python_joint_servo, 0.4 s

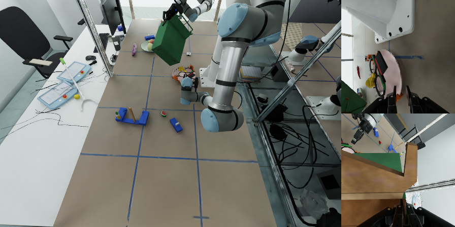R joints 46 -86 126 -38 100 -36, 481 -229 376, 57 61 -55, 65 6 75, 4. L joints -22 -102 -92 -169 -111 90, 283 138 66, -3 -73 -68, 2 68 -73, 26. Camera 388 1115 996, 1 -56 -83, -100 -3 1
right.servo_j([0.799, -1.496, 2.194, -0.664, 1.747, -0.630])
right.gripper.move(0.004)
left.servo_j([-0.383, -1.785, -1.602, -2.950, -1.936, 1.569])
left.gripper.move(0.026)

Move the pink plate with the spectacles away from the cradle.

right.servo_j([0.850, -1.358, 2.175, -0.931, 1.852, -0.487])
right.gripper.move(0.000)
left.gripper.move(0.027)
